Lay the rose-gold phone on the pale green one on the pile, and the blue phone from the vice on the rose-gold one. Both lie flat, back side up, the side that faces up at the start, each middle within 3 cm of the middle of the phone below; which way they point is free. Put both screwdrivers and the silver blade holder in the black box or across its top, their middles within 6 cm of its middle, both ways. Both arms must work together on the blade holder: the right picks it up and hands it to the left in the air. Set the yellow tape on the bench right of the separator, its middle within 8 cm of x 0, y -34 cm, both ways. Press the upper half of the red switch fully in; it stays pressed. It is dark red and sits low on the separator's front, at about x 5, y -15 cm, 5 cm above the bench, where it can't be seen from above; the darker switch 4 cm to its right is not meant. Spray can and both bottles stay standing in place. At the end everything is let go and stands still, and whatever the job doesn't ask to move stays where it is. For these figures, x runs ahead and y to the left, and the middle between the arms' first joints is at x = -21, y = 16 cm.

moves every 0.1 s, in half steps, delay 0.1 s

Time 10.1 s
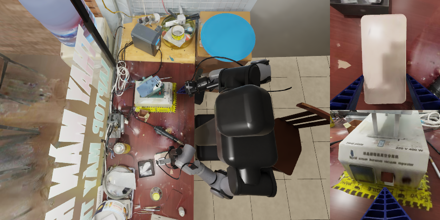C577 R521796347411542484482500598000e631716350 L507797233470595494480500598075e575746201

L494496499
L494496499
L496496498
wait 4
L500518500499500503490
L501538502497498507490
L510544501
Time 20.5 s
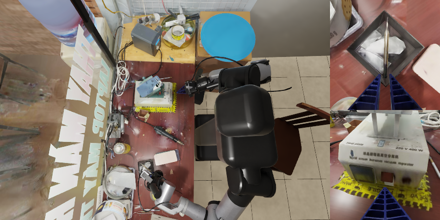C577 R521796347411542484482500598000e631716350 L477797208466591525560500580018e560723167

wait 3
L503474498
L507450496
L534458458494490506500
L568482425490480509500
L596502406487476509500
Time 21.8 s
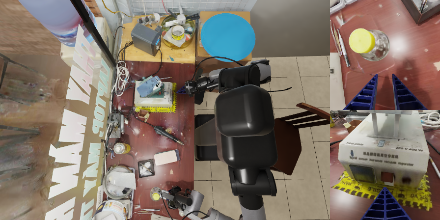C577 R521796347411542484482500598000e631716350 L503791172452587492528524593028e592715158

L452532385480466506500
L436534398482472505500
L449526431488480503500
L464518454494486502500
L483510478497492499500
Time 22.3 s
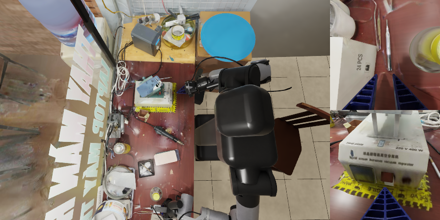C577 R521796347411542484482500598000e631716350 L492798151452583470506537593029e587723163

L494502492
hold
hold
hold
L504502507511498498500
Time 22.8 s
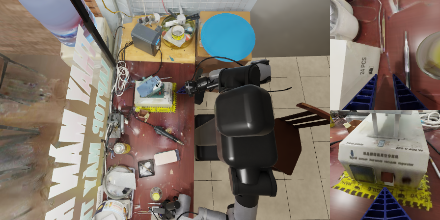C577 R521796347411542484482500598000e631716350 L491799149453583469504538593029e584723163

L510506515520498494500
L513504513527498489500
L516506516532496486500
L512504514532496486496
L510508515532496486500
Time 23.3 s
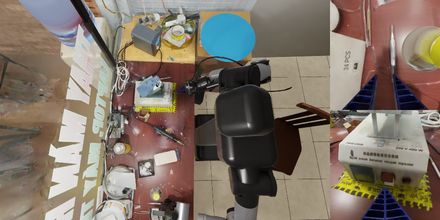C577 R521796347411542484482500598000e631716350 L494801155462592488505515599029e582721161

L506516508520496491500
L501524502512498497500
L498534504506500498500
L494538499
L494530502
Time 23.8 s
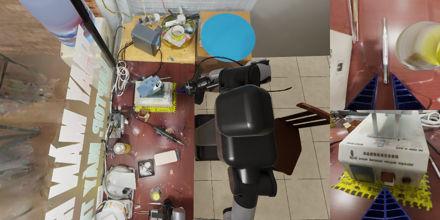C577 R521796347411542484482500598000e631716350 L495807157467594501504500600026e578721161

L497520499
L499510498500500500474
L499504498500500500474
L501502502500500500488
L502502503500500500492
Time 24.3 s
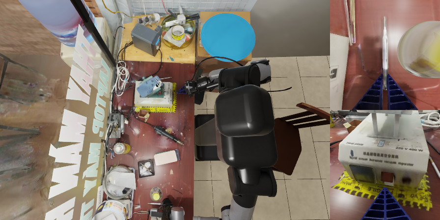C577 R521796347411542484482500598000e631716350 L494810157467594501504500600009e577723162

L502502503500500500492
L502502503502500499492
hold
hold
hold
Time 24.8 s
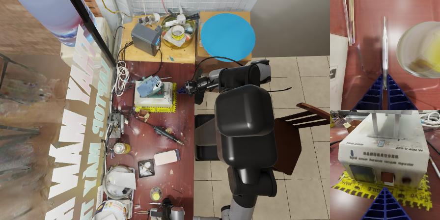C577 R521796347411542484482500598000e631716350 L494810157467594501504500600009e577722162

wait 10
L503478498
L503454498
L497412495
L494384499499502503492
L483370511498508504492
L477370527497514502492
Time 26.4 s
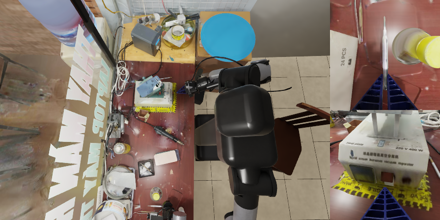C577 R521796347411542484482500598000e631716350 L495792158468595502504499600009e578716157

L463400566498528504492
L450428594498538504492
L450468616500544500492
L446488621499544503492
L452520622501540502492
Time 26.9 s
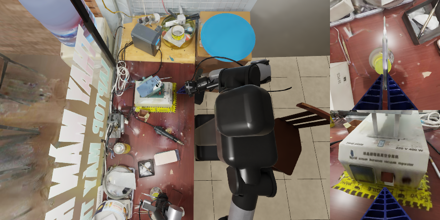C577 R521796347411542484482500598000e631716350 L486774179469595511533500595009e567711156

L453538616500536500492
L460554602500528500492
L464558589498524501492
L476546562498516501492
L482528541500510500492
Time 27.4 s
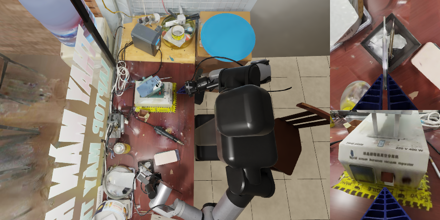C577 R521796347411542484482500598000e631716350 L476787208473595519558500581009e552720167

L487512513
L493502504
L495498496
L496496498
L496496498
L496496498
L496498498
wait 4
L499518498
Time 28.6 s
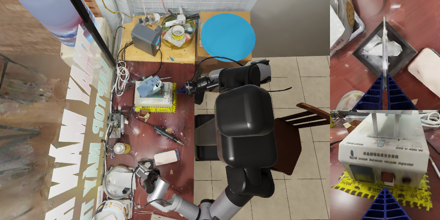C577 R521796347411542484482500598000e631716350 L474789210474595519560500580009e550722171

L499538498
L506546501
L507544500
L504534499
L506526501
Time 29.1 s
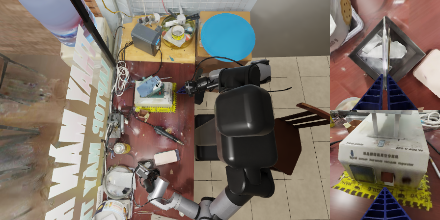C577 R521796347411542484482500598000e631716350 L474797209473594519560501580009e550724172

L504514502500500500514
L506510501500500500514
L508508502501500497511
L504502502
hold
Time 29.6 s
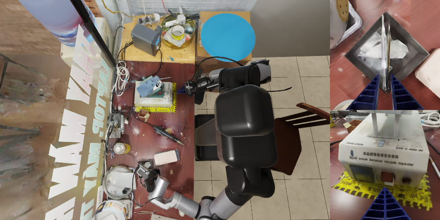C577 R521796347411542484482500598000e631716351 L474799209473594519560501580022e551724173

L502502503
hold
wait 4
R503502522502500489500 L502476499
R507504546504500481500 L503450498
R505504576507500464514 L506436527511486495500
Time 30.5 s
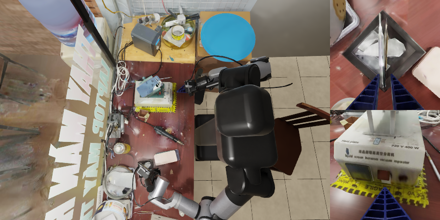C577 R522796351413547484482500598000e628712357 L475797209475595519560499580022e550724173

R503510594508500451507 L514438560522470485500
R477506591511496449527 L519446586530462480500
R477504549508498468522 L510468554518476488500
R465500555510498464515 L514474556520474487500
R465516538504498459500 L520464580534460482507
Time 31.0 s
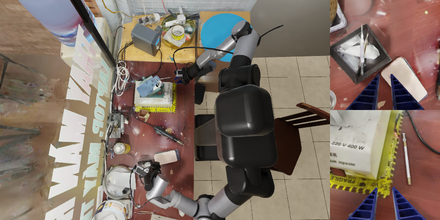C577 R520800370441580488485503599030e597687390 L480784224482593531533476591022e549725175

R443494555511496473500 L514472560525476490507
R466506532506500477500 L516474557523474492500
R463502535507500481500 L511482541517480493500
R468496524504500488500 L505492518507496500500
R467496527504500488500 L508480538519480497500
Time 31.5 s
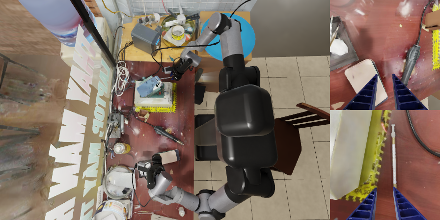C577 R510800379457590492484501599030e570677394 L483779237481587545514457589028e552730180

R468500524503500483500 L521464582538460492500
R472498516503500491500 L529458596543458495500
R486498507 L525460587540462499500
R504502502 L518470563529472500500
L514480542519482499500
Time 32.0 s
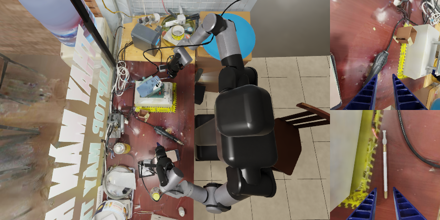C577 R505800383464593494484500599030e563676393 L488770257467571562484431571028e563739186

L506490520510492501500
L503496505
hold
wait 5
R498520501
R496540501500502500500
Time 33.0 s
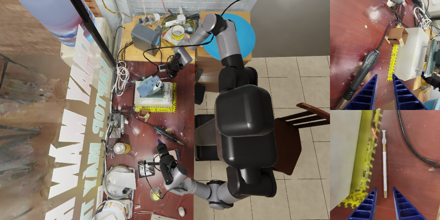C577 R505801383464593494484500599030e563678393 L489769260465568564482428567028e567741188

R494546499
R490540499
R491530501
R494520502
R497510502500500500471
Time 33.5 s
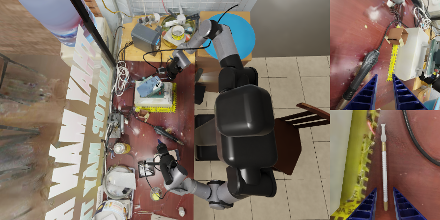C577 R504810383465593495485500599030e561685392 L489769260465568564482428567028e567741188

R500504500500502500471
R501502497500500500483
R501502494500500500494
R501502497500500500495
R502502496497500499494
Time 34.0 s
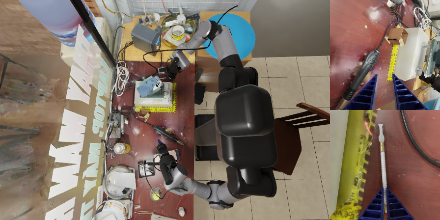C577 R504810383464593496486499599007e560686392 L489769260465568564482428567028e567741188

hold
hold
hold
hold
R502476499
R502452499
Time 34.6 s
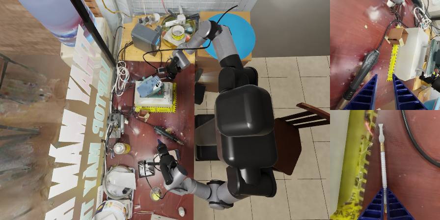C577 R504810383465593494486501599007e561684392 L489769260465568564482428567028e567741188

R495408496498500501494
R493380486496498501495
R490364478491496501495
R493362471487496499495
R492362474488498501495
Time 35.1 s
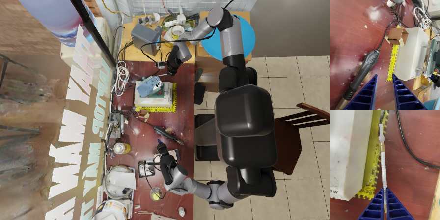C577 R505784380466594489485506599007e567665392 L489769260465568564482428567028e567741188

R492360474488498501495
R494362470488496501495
R489362466488496501495
R491378441486496500495
R488388421484496501495
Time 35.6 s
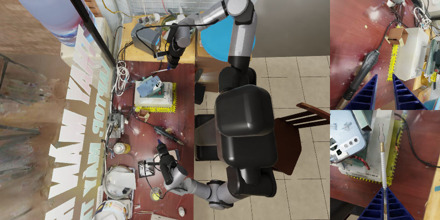C577 R504747369468592476483519597007e576646387 L489769260465568564482428567028e567741188

R491434390482496498495
R487470374482496498495
R493516365483494497495
R492540370487494499495
R497558370486494497495
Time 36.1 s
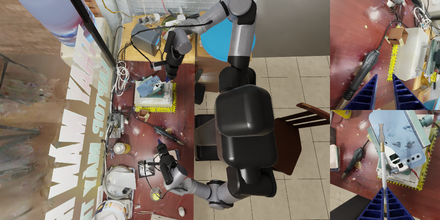C577 R502743339472588463482533593007e572652388 L489769260465568564482428567028e567741188

R494564374486494500495
R494566376484496498495
R496564375485496496495
R494562376485496496495
R494562376483496497495
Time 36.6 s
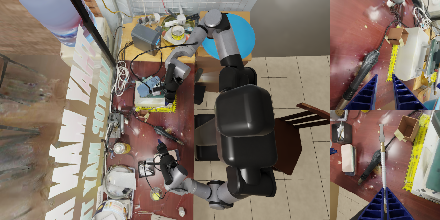C577 R500760307475583451480545587007e555680389 L489769260465568564482428567028e567741188

R492560377481496496495
R492558377479496495495
R491550383477498494495
R492542387474496493495
R491532422482498495495
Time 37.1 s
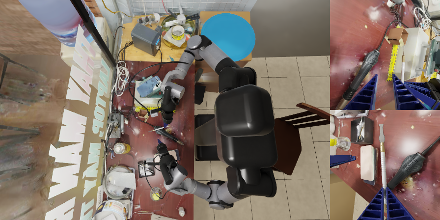C577 R498772278480574436479561576007e544705378 L489769260465568564482428567028e567741188

R493522450489500495495
R493510478
R497502495
R496498501
R496498501
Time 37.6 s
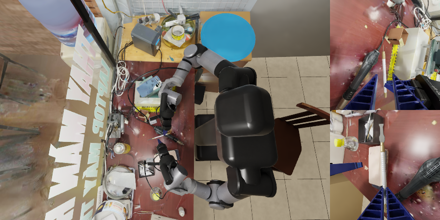C577 R498776269482570430480567572007e542713372 L489769260465568564482428567028e567741189

R497498502
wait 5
L493512512
L487524523
L485532532
L484534530
L488526525
L492520520
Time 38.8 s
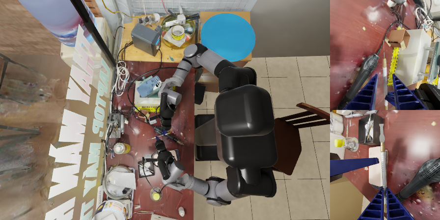C577 R497776269482570430480567572007e542712372 L485775265464568564482428567028e566742192

L495510511498500501472
L501504504500500500472
L499500503500500500485
L501500502500500500495
L501500502500500500495
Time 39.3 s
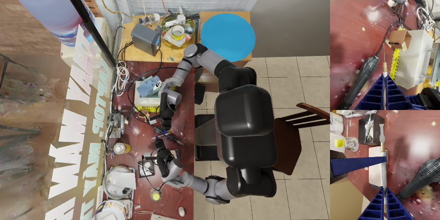C577 R497776269482570430480567572007e542712372 L484777267464568563482428567006e565742194

L501500504500500500495
L501500504
L501500502
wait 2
R499500498500500500525
R499500498500500500525
R500500500500500500518
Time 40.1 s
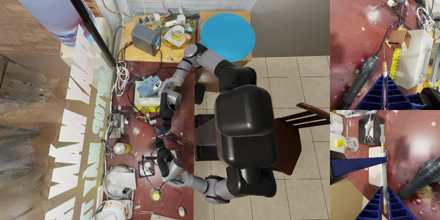C577 R497776269482570430480567572020e542712372 L485777267464568563482428567006e565742194

hold
hold
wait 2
R504486517
R507470532
R509466535 L494502484495488496495
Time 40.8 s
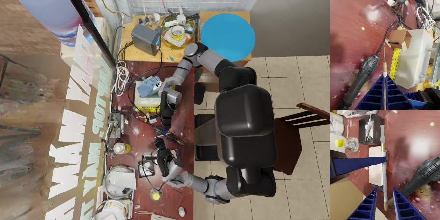C577 R498773272482570431481567572030e543711374 L485777267464568563482428567006e565743195

R510468529 L490506468488478493495
R508482516 L483510446482462491495
R504494502 L479512430477450487495e495500503
L479512425474446483495e480498506
L475512420473446485495
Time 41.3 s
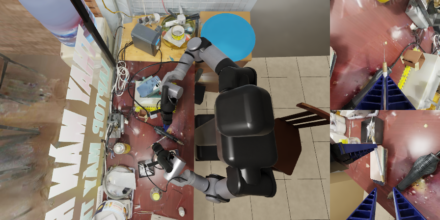C577 R499769276482570431480567572030e545706378 L480780253455581538453442566006e564743196

L475512423477444480495
L477514424482444473495
L474516419484442472495e428472508
L473516417481442472495e421464500
L474516414484444470495
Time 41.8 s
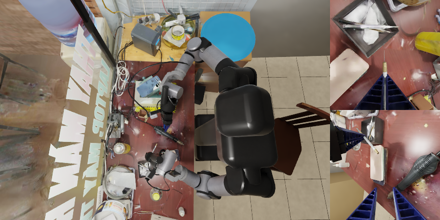C577 R499769276482570430480567572030e545707378 L475783232465594499414468539006e551739201

L476516417493442468495
L479516418498444468495
L480514424498448468495e424436498
L485512445499460477495e440442490
L488506457495474486495
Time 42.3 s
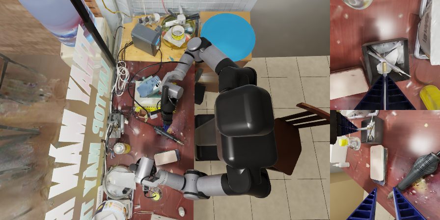C577 R499769276482570430480567572030e545707378 L469787213496599484400495494006e534728203

L498506482497488492495
L499502491
L499502496
L499500496
hold
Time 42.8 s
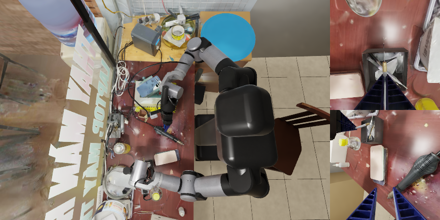C577 R499769276482570430480567572030e545707378 L468788209502598483401500486006e529723203

hold
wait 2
L500520500
L501538502
L505546504
L505542504
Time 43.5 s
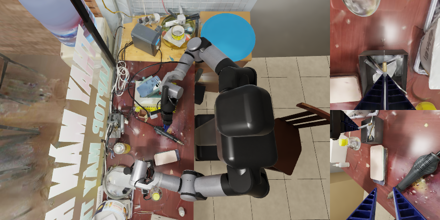C577 R499769276482570430480567572030e545707378 L467792209502598483401499485006e529724203

L504532502
L504526502e497494492
L504514502501502497519e496494491
L502504496499502498519
L500500500500500500515
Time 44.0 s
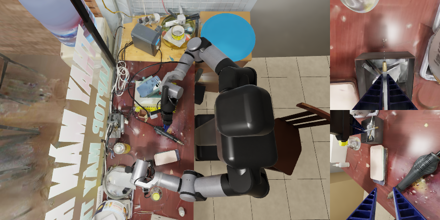C577 R499769276482570430480567572030e545706378 L468798209503598483401500486016e529724203

hold
hold
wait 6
R505496525502502499500 L499474503
R509492549505506497500 L501448504
R510484587509510496500 L501444533498522511500
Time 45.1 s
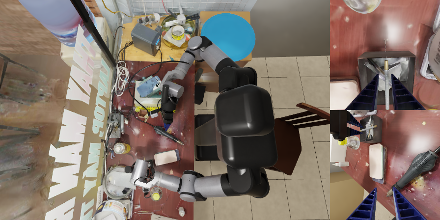C577 R500769281482571432483566573030e548702381 L469794210504598483401501486024e531725202

R518478609513512494500 L507452560496542522500
R520478626516514492500 L520468583495556525500
R522476630516516492500 L521474592495560528500e535524474
R522478632516516492500 L523478595493562529500e527514472
R522478632514514493500 L522478594492562527500
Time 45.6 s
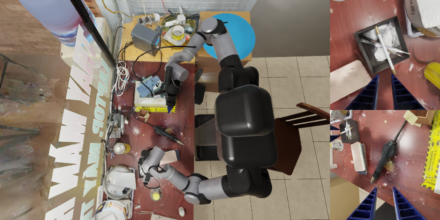C577 R506764309480580443496558582030e560683391 L472785227477596483405482526024e537730199

R520484634516516492500 L523480595493562526500
R519490636519518492500 L522478594493562529500
R521494638518520495500 L527478598493562529500
R522498640517522496500 L528478602493562529500
R524508643517524496505 L528478602493560529490
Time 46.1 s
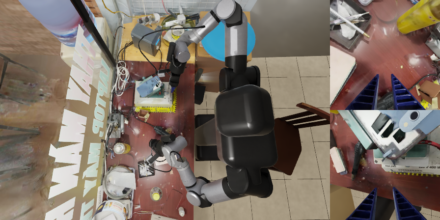C577 R511760342478587457512546588030e569654390 L477779252447585498441464572024e542732195

R524510643518526498505 L529478604491560530490
R523510641518526498505 L528476606491560530489
R522512640516526499500 L530476605491560530494
R522512640516526499500 L529476604491560530488
R523510641518524498500 L529478604491560530492
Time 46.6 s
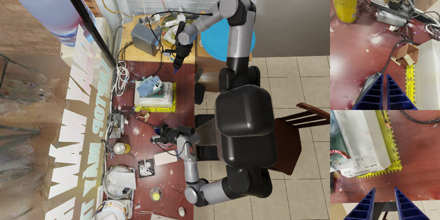C577 R518763377473593475532534588035e572643386 L484773279432568527498462592005e540732196

R523506641519524499505 L525478599491560530500
R522504640518526502505 L524480593490560528500e480486506
R523502639522526504500 L521480589492560527500e478482507
R523500641525526505500 L523482591493558526500
R523498639525524505500 L521482589492558527500
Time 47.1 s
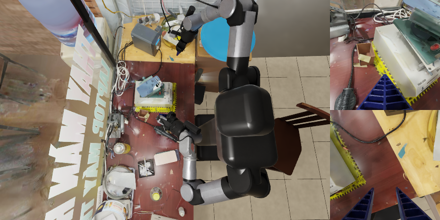C577 R524765412469595498552519583040e574645387 L491766305440554560556474579000e534727198

R523496639524524508500 L520482588490560528500
R523492639524526508500 L518482584492556527500
R525492640525526505500 L518484580492552527500e455452540
R522492632523524506500 L512488557493538519500e469462533
R522492625522522504500 L503492537496524512500
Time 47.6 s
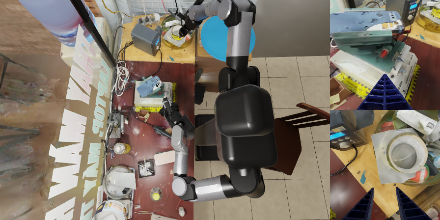C577 R530764447466591525569506572040e574651389 L498761327465547581591496542000e523716205

R515492591517516503500 L498498516497512507500
R508492562512510504500 L498502504
R504496531506504501500
R503498512 L497504499
R497498502
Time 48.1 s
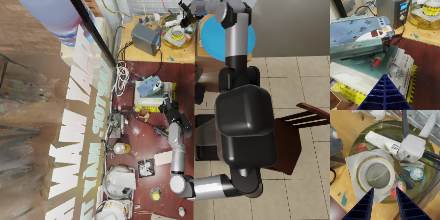C577 R534763463468587537576500565040e574657392 L498761330469547583594500535000e520712208

R497498502
R497498502
hold
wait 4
R502520513501512502500
R503540529501524502500
